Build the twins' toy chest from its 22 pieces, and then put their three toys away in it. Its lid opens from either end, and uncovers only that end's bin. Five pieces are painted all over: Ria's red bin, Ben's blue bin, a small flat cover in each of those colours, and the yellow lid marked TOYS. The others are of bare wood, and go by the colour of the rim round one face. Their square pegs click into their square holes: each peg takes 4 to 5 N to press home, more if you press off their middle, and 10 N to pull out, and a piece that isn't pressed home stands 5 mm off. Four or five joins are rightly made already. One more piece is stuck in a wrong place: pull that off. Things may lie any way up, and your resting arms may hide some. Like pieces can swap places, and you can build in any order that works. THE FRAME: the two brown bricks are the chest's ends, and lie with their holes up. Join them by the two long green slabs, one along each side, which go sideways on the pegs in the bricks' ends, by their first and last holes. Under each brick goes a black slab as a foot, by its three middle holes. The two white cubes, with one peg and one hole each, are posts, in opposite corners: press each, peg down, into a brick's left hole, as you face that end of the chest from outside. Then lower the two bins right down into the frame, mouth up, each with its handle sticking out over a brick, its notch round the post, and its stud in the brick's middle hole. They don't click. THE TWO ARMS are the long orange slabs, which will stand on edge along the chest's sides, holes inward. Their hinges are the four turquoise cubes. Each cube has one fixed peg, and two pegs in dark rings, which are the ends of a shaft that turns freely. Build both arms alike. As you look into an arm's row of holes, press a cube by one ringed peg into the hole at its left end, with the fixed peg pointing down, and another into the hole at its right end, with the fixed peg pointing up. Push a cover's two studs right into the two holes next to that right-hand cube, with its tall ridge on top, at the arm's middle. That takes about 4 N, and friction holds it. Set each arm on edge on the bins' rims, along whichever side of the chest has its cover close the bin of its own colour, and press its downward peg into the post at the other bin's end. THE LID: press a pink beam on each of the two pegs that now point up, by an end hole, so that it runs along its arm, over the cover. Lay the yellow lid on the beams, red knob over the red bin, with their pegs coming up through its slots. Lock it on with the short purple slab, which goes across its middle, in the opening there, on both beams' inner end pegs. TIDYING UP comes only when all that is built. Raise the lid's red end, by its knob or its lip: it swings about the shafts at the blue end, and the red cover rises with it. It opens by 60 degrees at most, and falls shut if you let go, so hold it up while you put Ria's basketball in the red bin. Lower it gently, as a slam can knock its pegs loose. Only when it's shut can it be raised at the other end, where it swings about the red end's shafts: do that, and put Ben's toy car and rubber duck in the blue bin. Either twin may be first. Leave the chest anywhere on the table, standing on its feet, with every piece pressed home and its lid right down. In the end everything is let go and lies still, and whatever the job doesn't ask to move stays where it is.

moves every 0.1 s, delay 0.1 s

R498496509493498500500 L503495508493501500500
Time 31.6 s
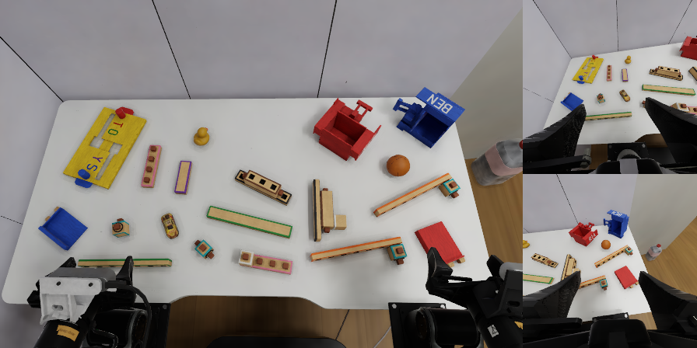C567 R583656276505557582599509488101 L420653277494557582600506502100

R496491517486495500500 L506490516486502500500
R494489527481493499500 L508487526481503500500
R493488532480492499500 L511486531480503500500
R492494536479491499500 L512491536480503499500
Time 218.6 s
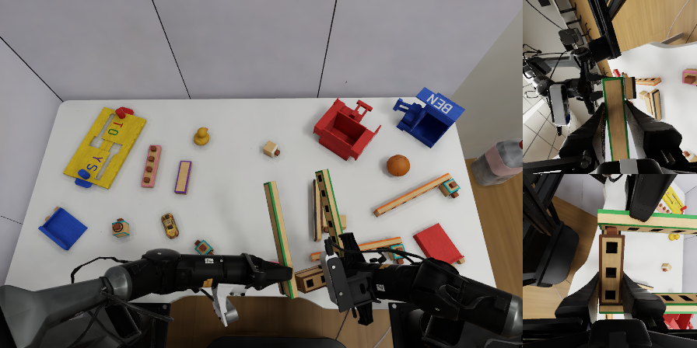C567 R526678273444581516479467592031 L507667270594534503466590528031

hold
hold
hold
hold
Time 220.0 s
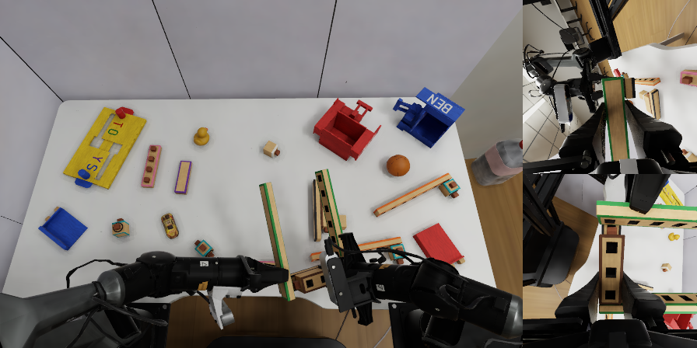C567 R526678273443581516479467592031 L505666269594533503467590527031

L499501497
L501501498
L502502499
L501503499
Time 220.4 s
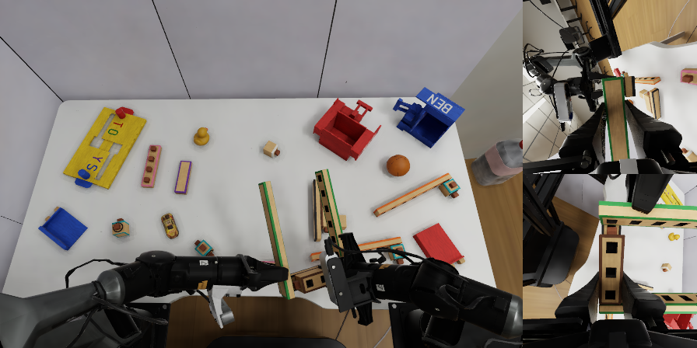C567 R526678273443581516479467592031 L505666270594533504467590527031

L500502499
hold
hold
hold
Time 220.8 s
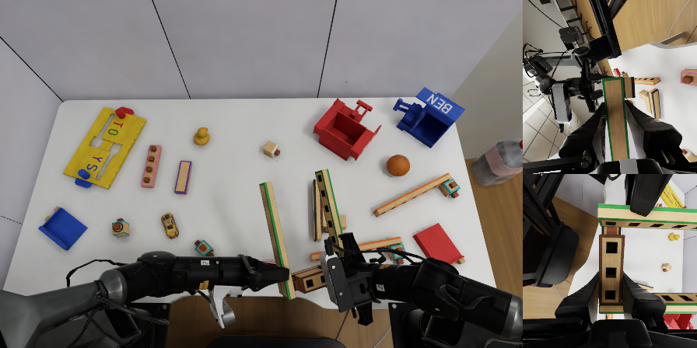C567 R526678273443581516479467592031 L505666270594533504467590527031

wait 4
L499501500
L499501501
hold
hold
L501501500
L502502499
L502502500
L502502501
L502501501
L503501502
L503501502
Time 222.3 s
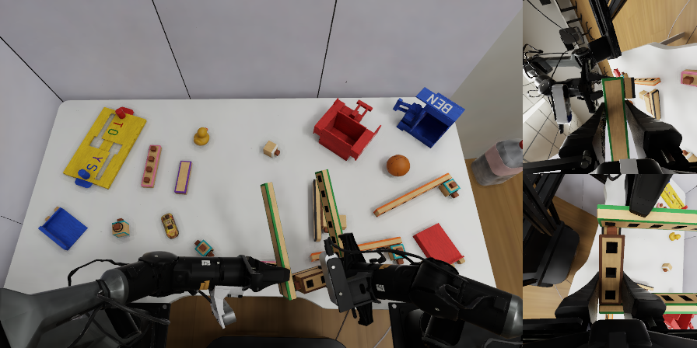C567 R526678273444581515479468592031 L506667270594533503467590527031

L504501502
L504501502
L504501502
L503500502
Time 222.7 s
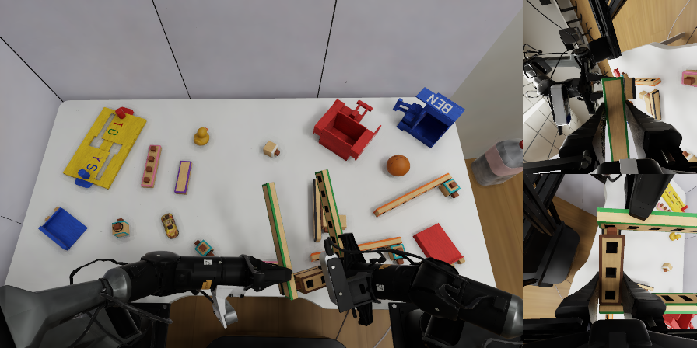C567 R526678273444581515479468592031 L507667270594533503467590527031

L502500502
L502500502
L502500502
L502500502
L502500502
L501500502
L502499502
L501499502
L501499501
L501499502
L501499502
L501499502
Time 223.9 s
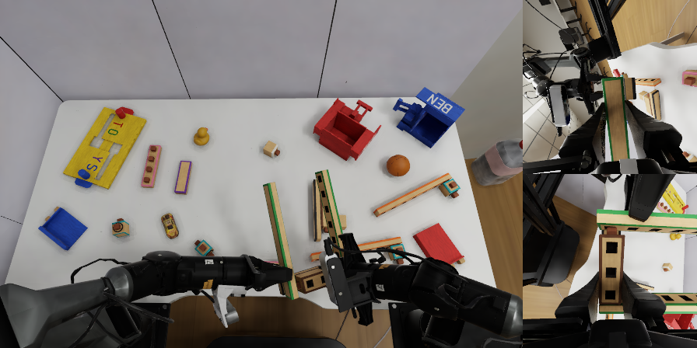C567 R526679273444581515479468592031 L507667270594534503467590527031

L501499501
L501499502
L501499502
L501499501
L501499502
L501499501
L501499501
L501499502
L501499502
L501499502
L501499501
L501499501
L500500500
L499501499
L498500499
L497500499
L497500500
L497500500
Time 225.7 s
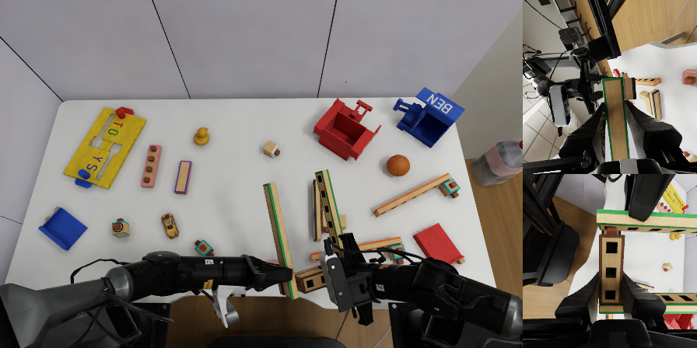C567 R526679273444581515479468592031 L507667270594533503467590528031

L497500501
L497500500
L497499501
L497500501
L498499501
L498499501
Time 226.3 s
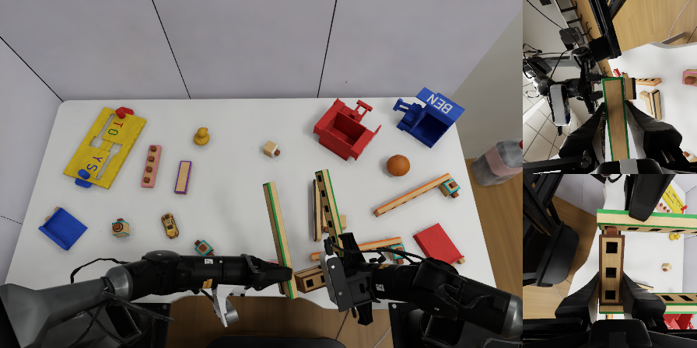C567 R526678273444581516479467592031 L507667270594533503467590527031

L498498501
L498498502
L498498502
L498498503
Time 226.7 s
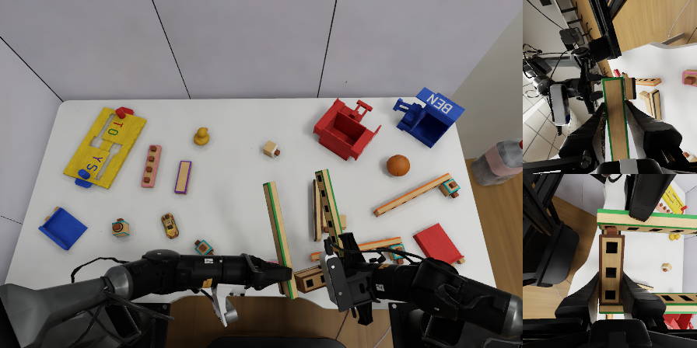C567 R526678273444581516479467592031 L507667270594533503467591527031

L497498503
L497499504
L498499502
L499500501
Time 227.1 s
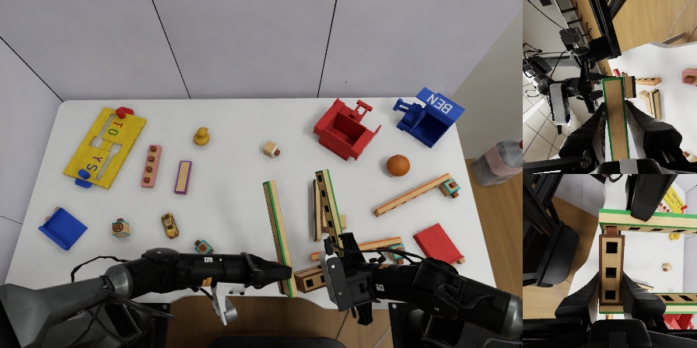C567 R526678273444581516479468592031 L507667271594533503467591527031

L500501499
L501501499
L501502499
L502503498
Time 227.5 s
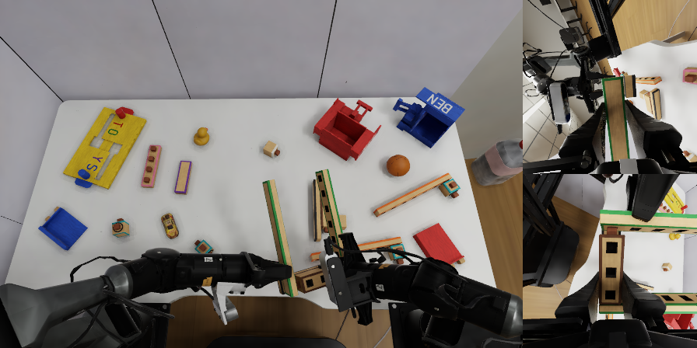C567 R526678273444581516479468592031 L507667271594533503467590527031

L501502498
L500502498
L499502498
L499502498
